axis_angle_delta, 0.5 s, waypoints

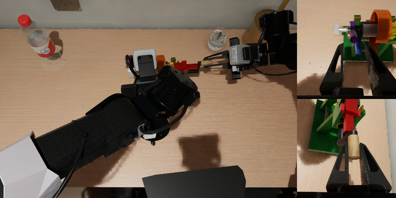R 399 -144 148, 22 86 -45, 91 -1 41, 15. L 344 36 196, 79 -1 -62, -1 -100 1, 29. Camera 100 56 683, 37 -4 -93, -12 -99 0

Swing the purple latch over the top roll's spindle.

right position: 3.2 -0.1 -3.7; rotation: -0.23 -0.97 0.08 1.4; gripper: 1.0
left position: 0.0 0.0 0.0; rotation: -0.08 0.96 -0.26 0.4; gripper: 3.0
